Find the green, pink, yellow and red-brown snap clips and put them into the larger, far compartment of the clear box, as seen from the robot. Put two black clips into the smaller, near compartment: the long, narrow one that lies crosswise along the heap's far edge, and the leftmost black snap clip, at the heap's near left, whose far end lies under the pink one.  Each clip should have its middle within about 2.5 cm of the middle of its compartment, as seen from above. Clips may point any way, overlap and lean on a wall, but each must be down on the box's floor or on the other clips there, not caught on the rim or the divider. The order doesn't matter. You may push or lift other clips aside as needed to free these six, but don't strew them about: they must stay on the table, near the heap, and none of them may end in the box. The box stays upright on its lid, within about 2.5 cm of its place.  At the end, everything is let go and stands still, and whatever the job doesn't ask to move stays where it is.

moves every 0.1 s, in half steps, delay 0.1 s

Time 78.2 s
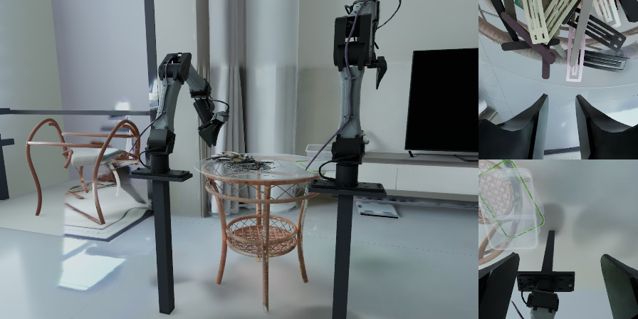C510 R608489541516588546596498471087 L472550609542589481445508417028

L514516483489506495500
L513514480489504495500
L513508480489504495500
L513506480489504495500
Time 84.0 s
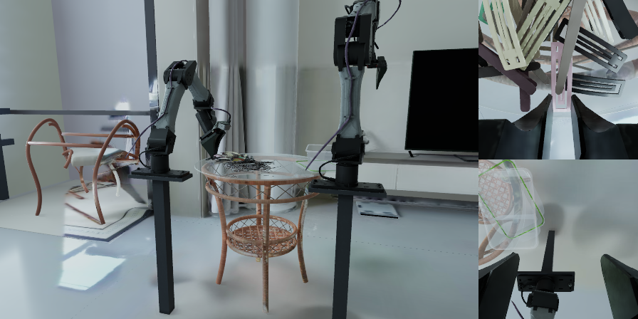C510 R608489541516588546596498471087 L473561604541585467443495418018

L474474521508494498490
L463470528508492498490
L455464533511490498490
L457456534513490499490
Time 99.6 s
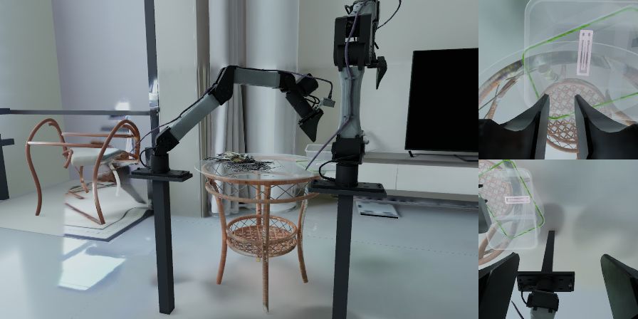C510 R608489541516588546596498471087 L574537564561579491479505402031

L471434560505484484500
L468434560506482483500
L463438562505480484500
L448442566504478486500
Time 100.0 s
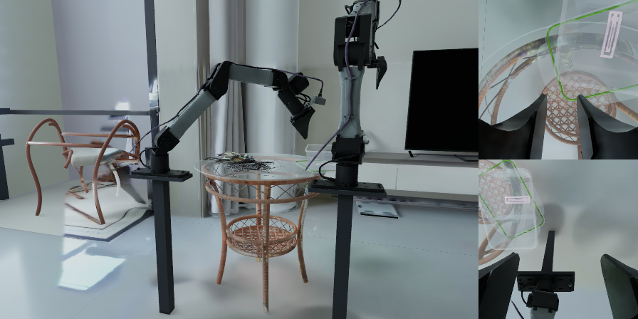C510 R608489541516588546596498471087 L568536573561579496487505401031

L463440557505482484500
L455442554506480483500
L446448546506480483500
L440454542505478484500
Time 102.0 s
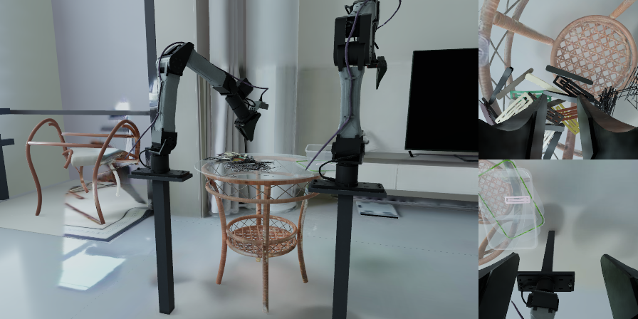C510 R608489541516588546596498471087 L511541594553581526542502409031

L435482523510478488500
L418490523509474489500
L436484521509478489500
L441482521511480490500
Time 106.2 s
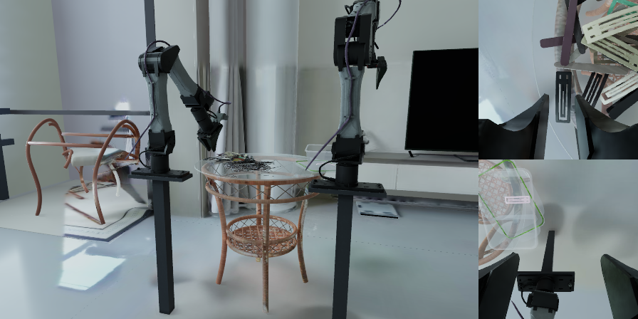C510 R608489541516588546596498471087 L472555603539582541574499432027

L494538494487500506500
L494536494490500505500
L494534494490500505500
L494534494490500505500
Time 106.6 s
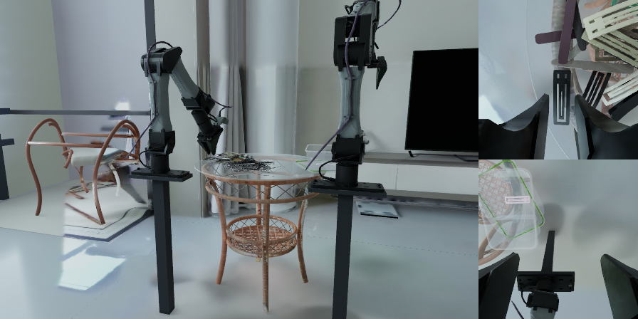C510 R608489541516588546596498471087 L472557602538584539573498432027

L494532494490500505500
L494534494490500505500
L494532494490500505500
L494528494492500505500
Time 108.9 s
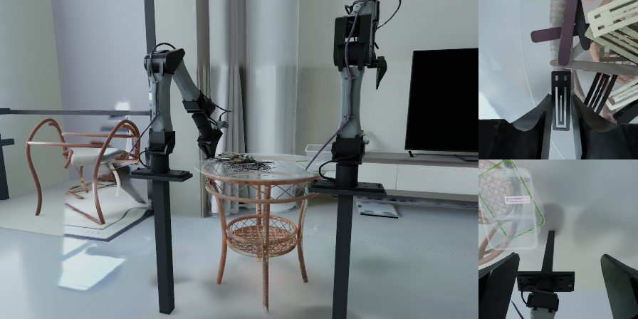C510 R608489541516588546596498471087 L472561602537586536573497432019

L494508494496498502490
L494508494496498502490
L494508494496498502490
L494502494
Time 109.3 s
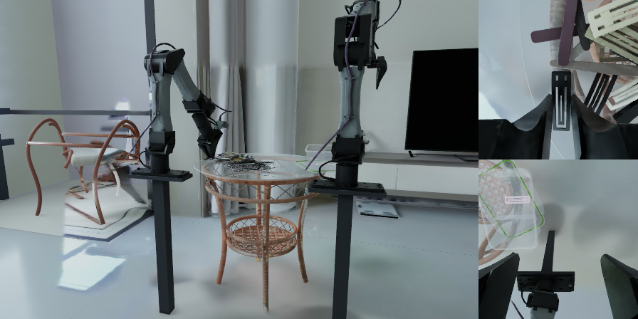C510 R608489541516588546596498471087 L472561602537586536573497432019

L494498494
L494480491503498499490
L492462487509498497490
L492436483517498492490
L494408480526498489490
L497408486528498487490
L500424488524498489490
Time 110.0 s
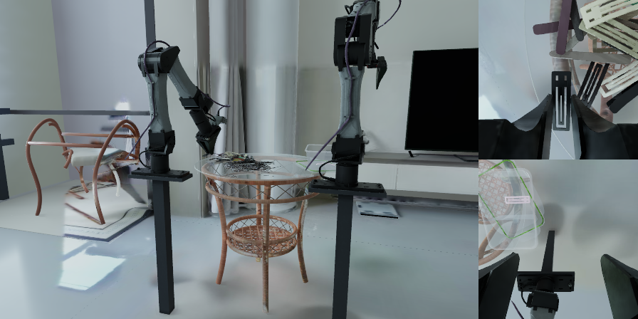C510 R608489541516588546596498471087 L471552600541580544573500432019

L499458487512498496490
L499478487
L497484491
L497484493
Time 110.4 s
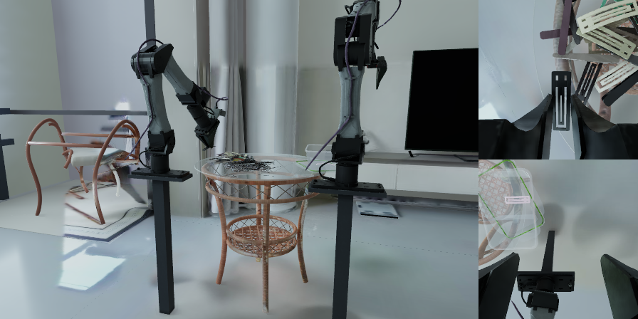C510 R608489541516588546596498471087 L471549600542578547573501432019

L497484493
L499484494
L499488497
L498496499
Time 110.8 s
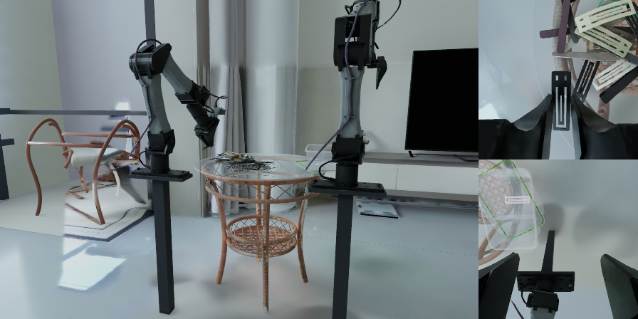C510 R608489541516588546596498471087 L471546599543576548573502432019

hold
hold
hold
hold
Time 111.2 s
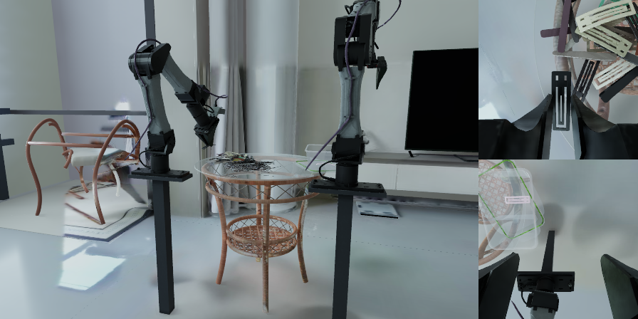C510 R608489541516588546596498471087 L471547599542577549574502433019

hold
R500490500504500498500 L512492503501504498490
R498480499508500495500 L523484505502506497490
R498466496512500493500 L548468507502514497490
R499452494518500490500 L568452513503518495490
R497450493518500490500 L568448520506516494490
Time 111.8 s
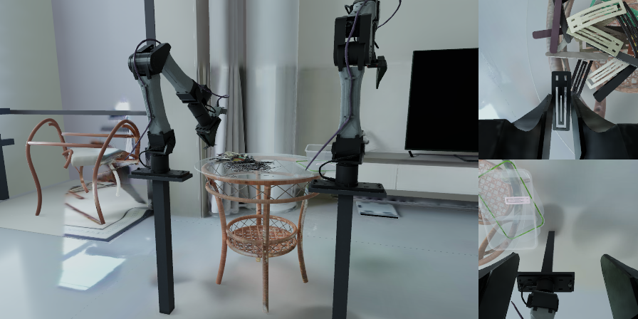C510 R609487542517586547596498471087 L475544598545577546570502429019

R495452490518500490500 L572458513503518495490
R494454491517500492500 L575472498499518497490
R495456490515500491500 L582476491497520498490
R495464492514500493500 L587476487498522496490
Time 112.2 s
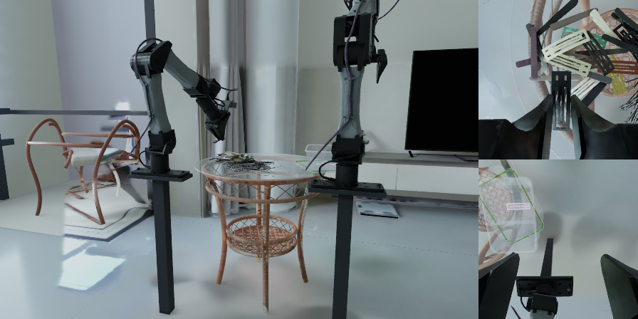C510 R608483541519583552596496471087 L487539596551575542562502421019

R495472492510500495500 L587476487498520496490
R495478492508500495500 L590478482497520498490
R496480495508500495500 L568484491498514499490
R496480495507500497500 L568484491498514499490
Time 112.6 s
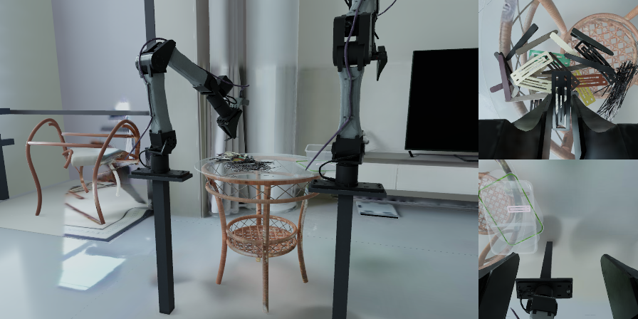C510 R608482541520582554595496471087 L498537592556575535553501415019

R497480493507500497500 L569484490498514499490
R497482493507500497500 L586482484498520499490
R495490492 L570484491498516499490
R496496495 L569484490498514499490
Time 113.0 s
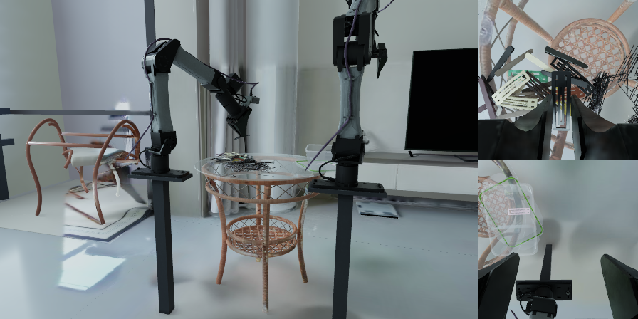C510 R608479540521580556595495470087 L510535588559575529543500410019

L572486487496516500490
R499504502 L590484479497520498490
R499504502 L571488486497516498490
R499504502 L569488485497516498490
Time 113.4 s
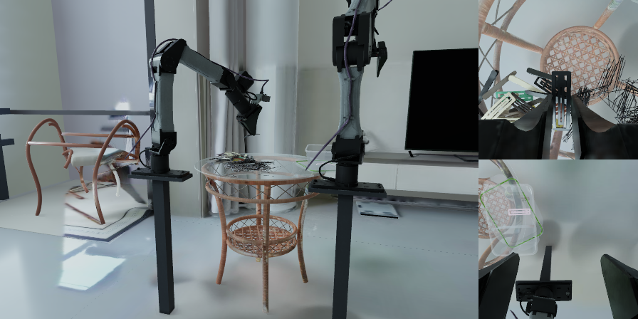C510 R608479540521580557595495470087 L521533584561576523535500406019

R499504502 L575488484496518500490
R499504502 L593486477496524500490
R499504502 L575490480496520500490
R501504503 L570492476494520498490
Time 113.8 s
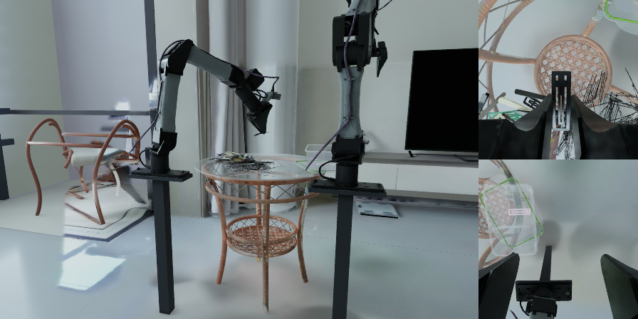C510 R608479540521580557595495470087 L531531581563576518528500404019

R502504501 L574494474493522500490
R502504501 L593490467492528497490
R499504502 L576494471494524498490
L570498469494526498490
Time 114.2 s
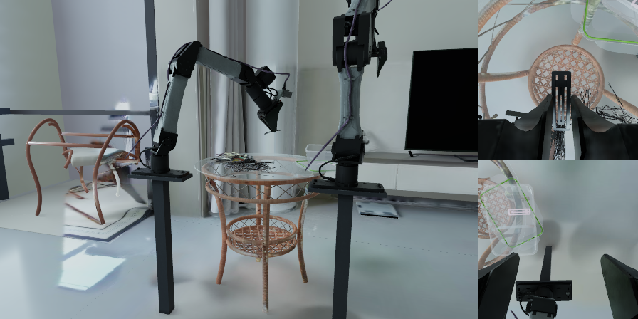C510 R608479540521580557595495470087 L542529577564576512520498402019

L573498471493526500490
L590494468494530498490
L596496455493532500490
L588502445493534500490
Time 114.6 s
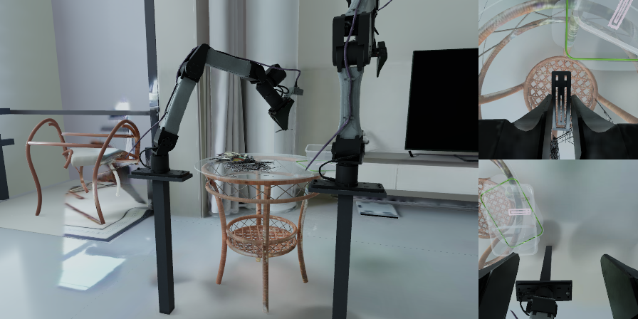C510 R608479540521580557595496471087 L553527573565576505511497401019

L575506446492530502490
L566512438492530502490
L562516430493530503490
L560518422493530503490
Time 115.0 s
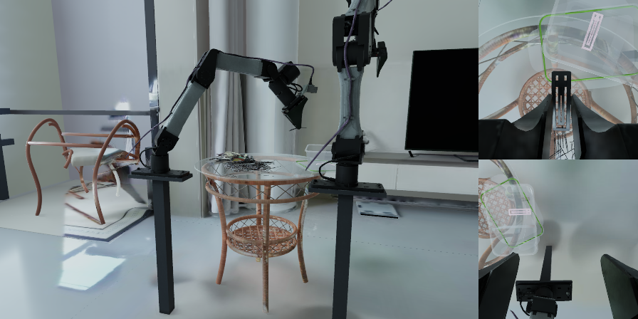C510 R608479540521580557595496471087 L564526565566575497499496400019

L557520415493530503490
L554522413492530502490
L551524414492528502490
L537522438493522503490
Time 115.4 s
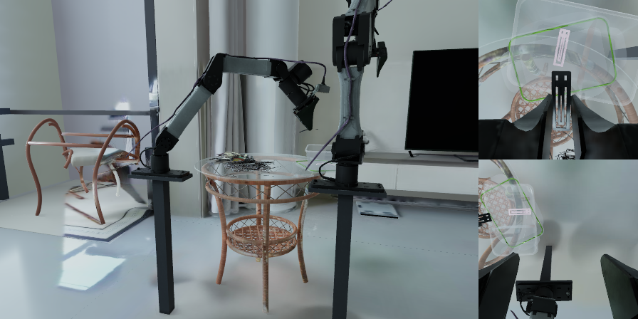C510 R608479540521580557595496471087 L572526552564576488487495401019

L536524437493522503490
L535526432493524503490
L538530422494526501490
L533548419492526505490
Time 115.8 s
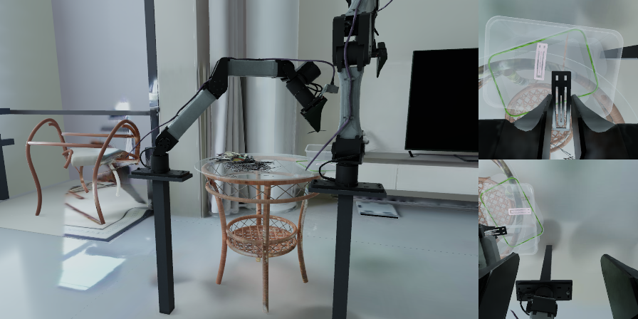C510 R608479540521580556595496471087 L577527542563576483480494402019

L527564425492524509490
L520584454491518513490
L512594477492512516490
L505578492494510513490
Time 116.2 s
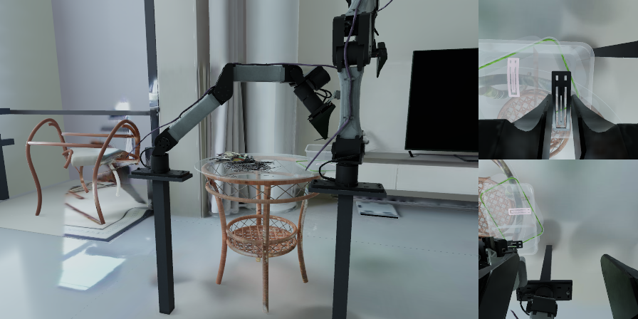C510 R608479540521580556595496471087 L580536533558579477473491404019

L503568495492508512490
L506560494495508508490
L506564494493508510490
L503564495493508510490
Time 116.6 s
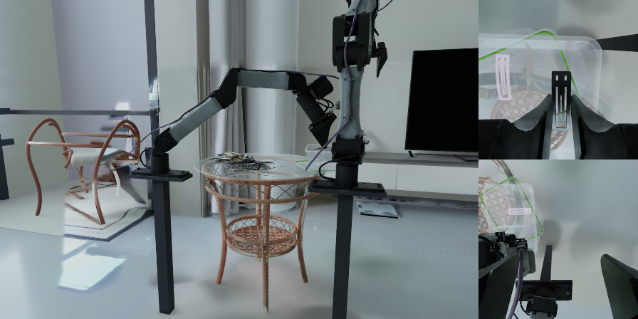C510 R608479540521580556595496471087 L579543533553581476474489404019

L503558495493508507490
L503548495494508506490
L503542495494508506490
L503548495494508506490
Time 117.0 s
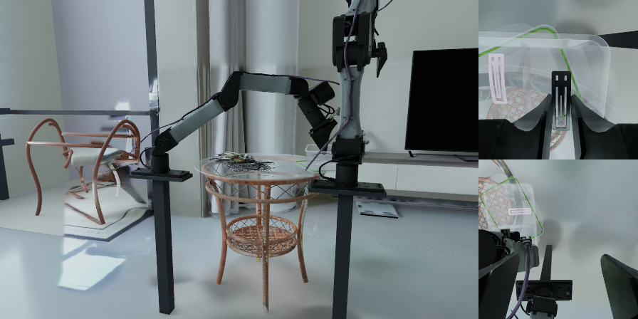C510 R608479540521580556595496471087 L579546533551583476474488404019

L502550494493508507490
L502548494494508506490
L502544494494506506490
L502542494494506506490
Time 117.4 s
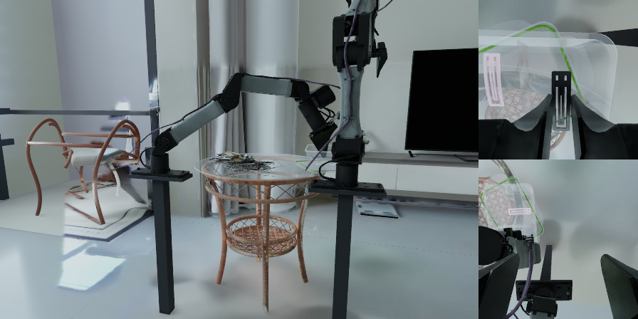C510 R608479540521580556595496471087 L579549533550583476474488404019

L502542494494508506490
L502540494492506505490
L503536495493506503490
L503530495493506503490
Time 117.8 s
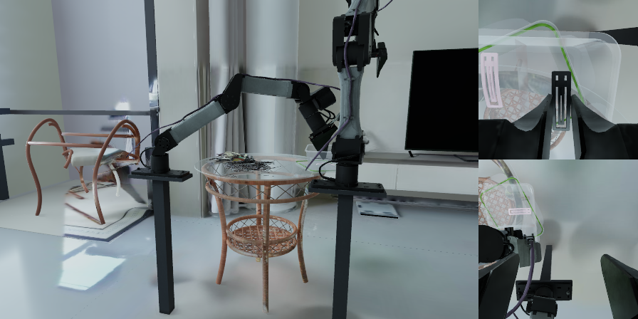C510 R608479540521580556595496471087 L579551533549584476474487404019

L503530495493506503490
L502528497494506501490
L504516498497506501490
L506500499
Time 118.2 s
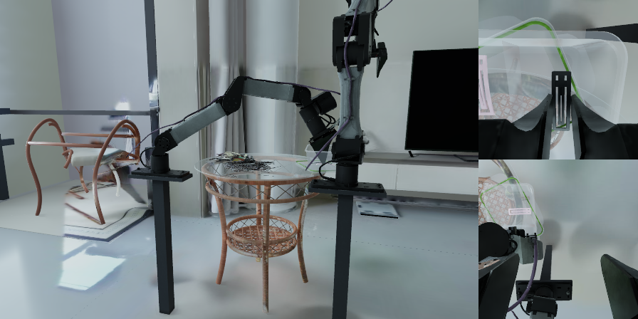C510 R608479540521580556595496471087 L578555532546584472472484405019

L506496499
L503496499
L502496501
L502496501
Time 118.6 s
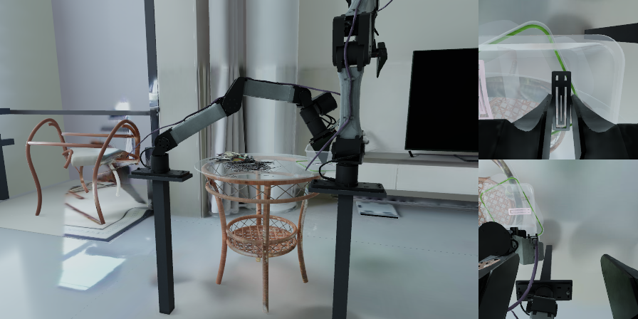C510 R608479540521580556595496471087 L579555531547584472471484406019

hold
hold
hold
L499500502500498500514
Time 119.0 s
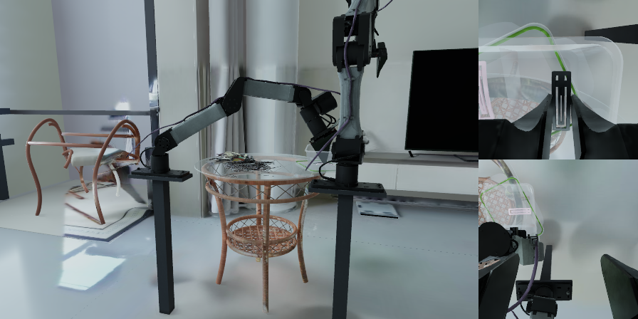C510 R608479540521580556595496471087 L579554531547584472471484406018

L499500502500498500506
hold
hold
hold
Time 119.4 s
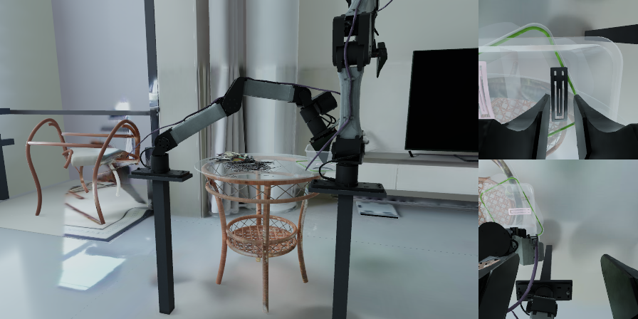C510 R608479540521580556595496471087 L579554531547584472471484406024

hold
hold
L500486500499498497500
L503470502502500494500
L506430502501500487500
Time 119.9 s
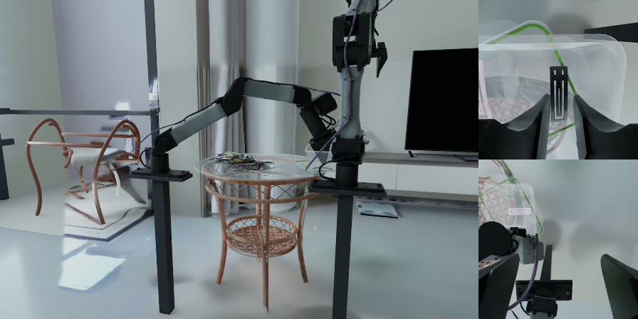C510 R608479540521580556595496471087 L578556531546584471471484406024

L511392502502500478500
L510358507504500472500
L508330513506498466500
L504358512504498472493
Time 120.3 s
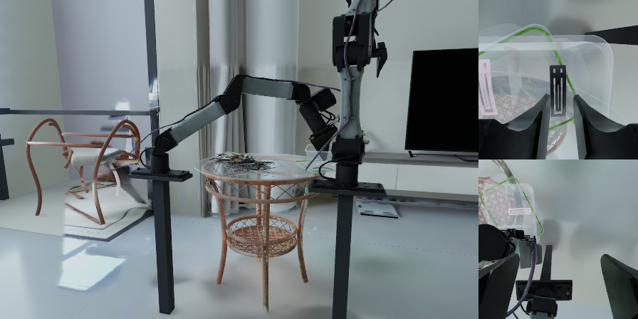C510 R608479540521580556595496471087 L580546531551581472470487406024

L493390536505498477493
L485424564508498484500
L482448569508498488500
L479448580508498488500
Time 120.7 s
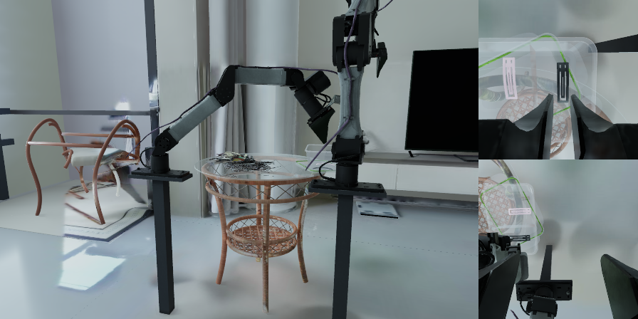C510 R608479540521580556595496471087 L578537538557579475471491405018

L475444579509500487500
L472438580511502483500
L482438557508504484500
L483436560511504483500
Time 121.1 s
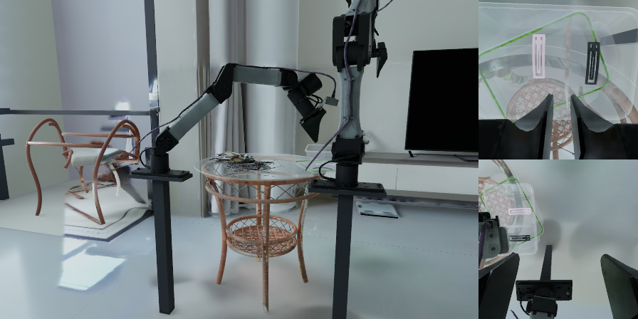C510 R608479540521580556595496471087 L573536550557579479474493404018

L479440562511506483500
L469442573513506484500
L475442560510504485500
L473444564511504483500
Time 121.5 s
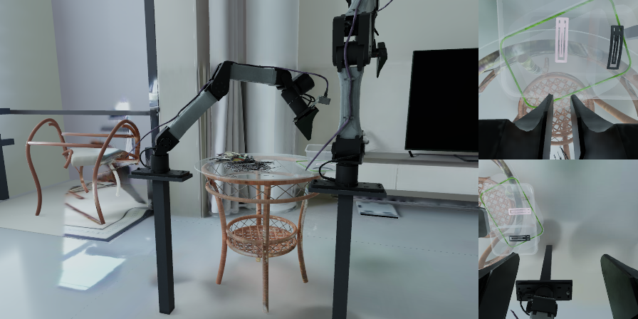C510 R608479540521580556595496471087 L569535561558579482475496403018

L468450560511504486500
L459456567510504488500
L474452555511504486500
L470456557511504486500
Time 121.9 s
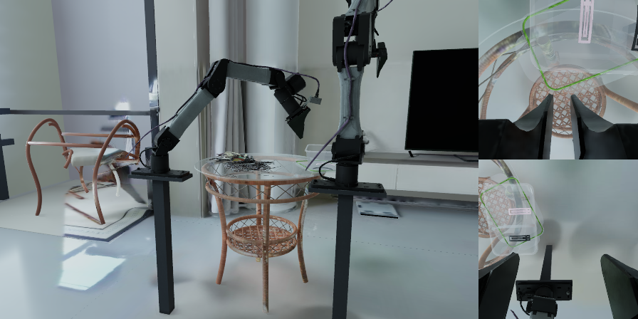C510 R608479540521580556595496471087 L563536570558580484476499403018

L466460556510504488500
L456466564511504490500
L468460553509504489500
L462462554510504488500
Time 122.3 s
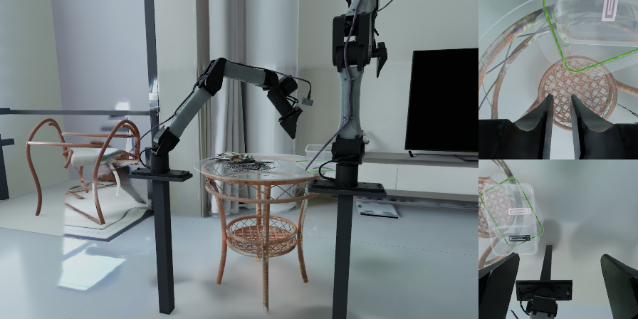C510 R608479540521580556595496471087 L557537580558580487477501403018

L459464549509506489500
L448468555511506490500
L465462547511504490500
L458464547511504490500
